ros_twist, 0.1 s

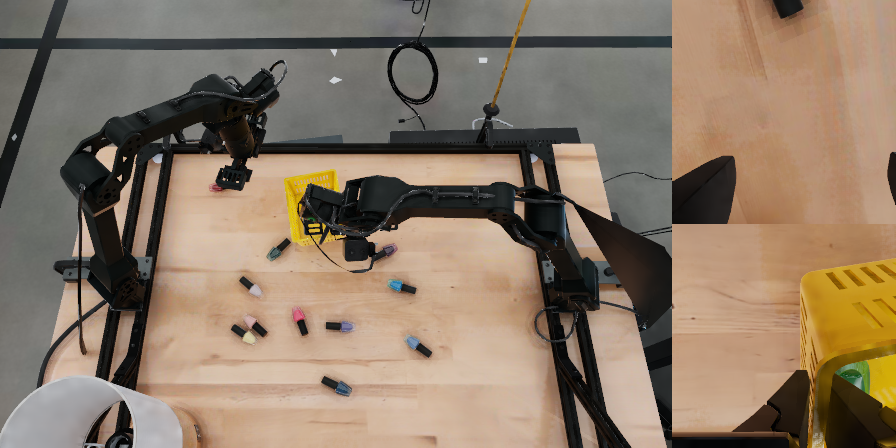R 136 6 113, 36 20 -91, -14 98 16, 3. L 266 207 102, 1 -4 -100, 97 -23 2, 56. Camera -281 6 1031, 41 1 -91, 1 -100 -1

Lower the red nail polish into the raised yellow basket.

right_twist: {linear: {x: 0.000, y: 0.000, z: 0.000}, angular: {x: 0.00, y: 0.00, z: 0.00}}
right_gripper: {position: 0.000}
left_twist: {linear: {x: -0.006, y: 0.155, z: -0.080}, angular: {x: 0.14, y: 0.09, z: 1.02}}
left_gripper: {position: 0.056}
